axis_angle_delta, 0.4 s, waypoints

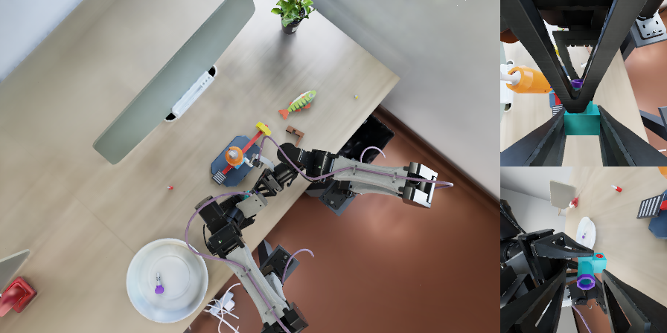R 239 28 224, 23 90 -36, 14 -40 -91, 48. L 245 65 205, 6 -60 -80, -97 16 -20, 36. Camera 240 50 1176, 7 -7 -100, -75 -66 0

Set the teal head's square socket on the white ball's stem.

right position: 0.0 0.7 -0.6; rotation: 0.64 0.56 -0.52 0.7; gripper: 4.8
left position: 0.0 0.0 0.0; gripper: 0.0
